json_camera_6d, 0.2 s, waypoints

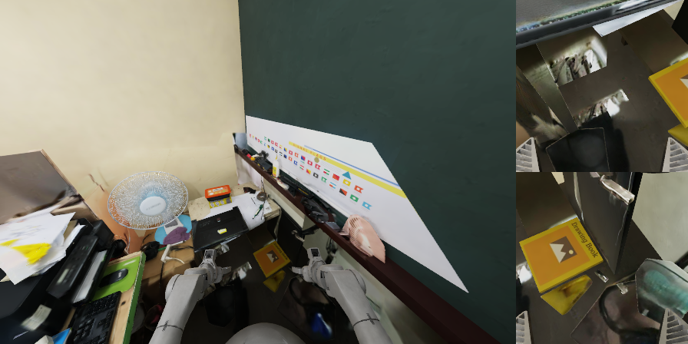R 251 514 778, -1 48 88, 100 -3 3, 119. L -212 517 779, 0 46 89, 100 -3 2, 118. Base. Camera 820, -1 -86 -51
{"right": {"position": [0.251, 0.514, 0.778], "rotation": [-0.035, -0.877, 0.480, 0.999, -0.026, 0.025], "gripper": 0.119}, "left": {"position": [-0.212, 0.517, 0.779], "rotation": [-0.038, -0.887, 0.460, 0.999, -0.032, 0.021], "gripper": 0.118}, "base": [0.000, 0.000, 0.000]}

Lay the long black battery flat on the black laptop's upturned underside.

{"right": {"position": [0.251, 0.514, 0.778], "rotation": [-0.035, -0.877, 0.480, 0.999, -0.026, 0.025], "gripper": 0.119}, "left": {"position": [-0.212, 0.518, 0.779], "rotation": [-0.038, -0.887, 0.460, 0.999, -0.032, 0.021], "gripper": 0.118}, "base": [0.009, 0.003, -0.003]}
